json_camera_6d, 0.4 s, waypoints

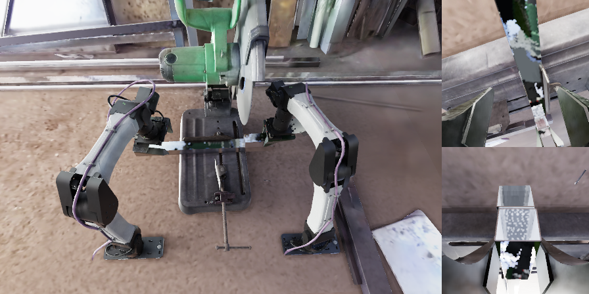R 176 -28 923, -1 53 85, 8 85 -53, 39. L -196 -17 863, 2 29 96, 12 -95 29, 78. Camera 910, 1 -50 -86
{"right": {"position": [0.176, -0.028, 0.923], "rotation": [0.997, -0.061, 0.049, 0.078, 0.846, -0.528], "gripper": 0.039}, "left": {"position": [-0.196, -0.017, 0.863], "rotation": [-0.992, -0.110, 0.060, 0.123, -0.950, 0.288], "gripper": 0.078}}

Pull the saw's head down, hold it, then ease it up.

{"right": {"position": [0.174, -0.030, 0.925], "rotation": [0.998, -0.047, 0.045, 0.063, 0.856, -0.513], "gripper": 0.000}, "left": {"position": [-0.217, -0.040, 0.817], "rotation": [-0.934, -0.352, -0.056, 0.354, -0.934, -0.050], "gripper": 0.078}}
